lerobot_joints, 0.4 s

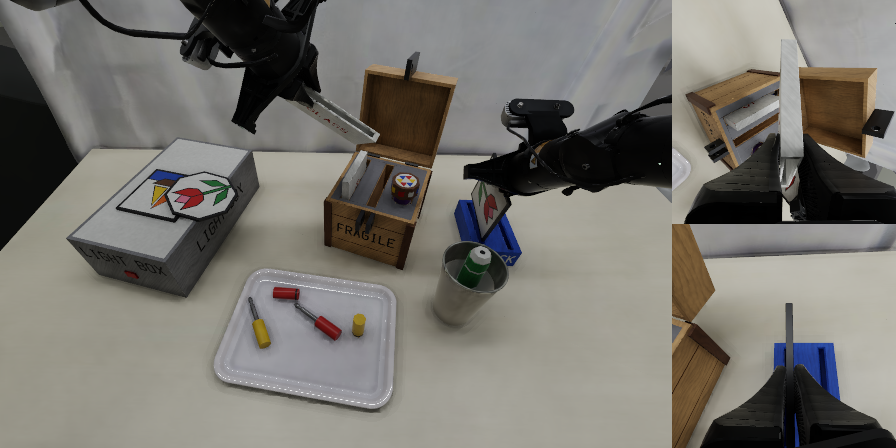R joints 3 95 -57 -25 13 27, 442 -290 158, 70 -3 -72, -4 -100 0, 5. L joints -34 104 -104 2 53 -90, 420 19 306, 55 -34 -76, 61 -47 64, 12. Camera 20 -22 492, 68 0 -73, 2 -100 1
{"right_j1.pos": 2.9, "right_j2.pos": 94.9, "right_j3.pos": -57.5, "right_j4.pos": -24.6, "right_j5.pos": 13.4, "right_j6.pos": 27.0, "right_grip.pos": 5, "left_j1.pos": -34.2, "left_j2.pos": 104.2, "left_j3.pos": -104.3, "left_j4.pos": 2.4, "left_j5.pos": 53.2, "left_j6.pos": -89.5, "left_grip.pos": 12}

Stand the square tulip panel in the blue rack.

{"right_j1.pos": 3.1, "right_j2.pos": 94.7, "right_j3.pos": -54.9, "right_j4.pos": -29.5, "right_j5.pos": 11.4, "right_j6.pos": 32.4, "right_grip.pos": 0, "left_j1.pos": -34.2, "left_j2.pos": 104.2, "left_j3.pos": -104.3, "left_j4.pos": 2.4, "left_j5.pos": 53.2, "left_j6.pos": -89.5, "left_grip.pos": 0}
